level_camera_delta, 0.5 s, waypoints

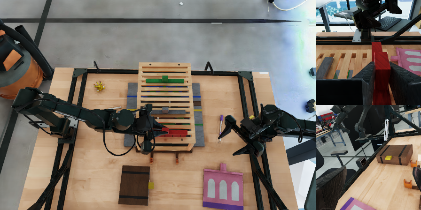R 272 830 203, -85 10 -52, -48 29 83, 80. L 27 806 254, 95 31 -1, -1 0 -100, 14. Camera 1047, 0 91 41, 100 0 0

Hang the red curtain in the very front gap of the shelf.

R500500500500500500500 L501516500500500500486
